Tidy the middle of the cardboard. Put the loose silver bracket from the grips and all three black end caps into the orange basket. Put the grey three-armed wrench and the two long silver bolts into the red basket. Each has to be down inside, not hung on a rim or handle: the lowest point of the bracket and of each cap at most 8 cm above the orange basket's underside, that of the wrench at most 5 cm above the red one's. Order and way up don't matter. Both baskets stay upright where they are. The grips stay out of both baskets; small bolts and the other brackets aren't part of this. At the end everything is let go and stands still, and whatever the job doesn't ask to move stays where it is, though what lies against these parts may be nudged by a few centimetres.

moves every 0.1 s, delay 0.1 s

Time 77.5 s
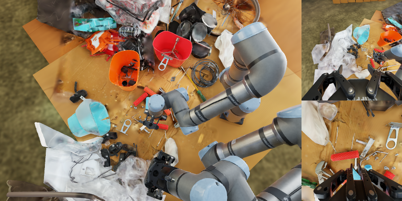C572 R503795318500600500406500535022 L494699246454587517537501593087

R500504500
R500504500
R500504500
R500504500
R500504500
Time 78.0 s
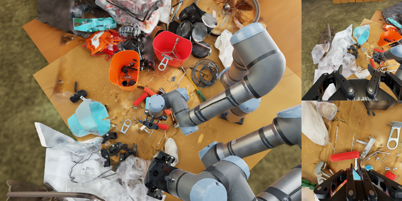C572 R503797318500600500406500535022 L494699246454587517537501593087

R499503500
R499503500
R499504500
R499504500
R500504500
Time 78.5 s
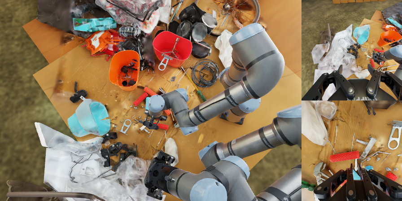C572 R503798318500600500406500535022 L494699246454587517537501593087

R500504500
R500504500
R500504500
R499504500
R499504500
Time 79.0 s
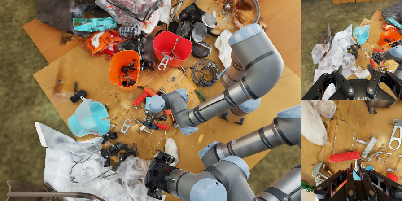C572 R503799318500600500406500535022 L494699246454587517537501593087

R499504500
R500504500
R500504500
R500504500
R499504500
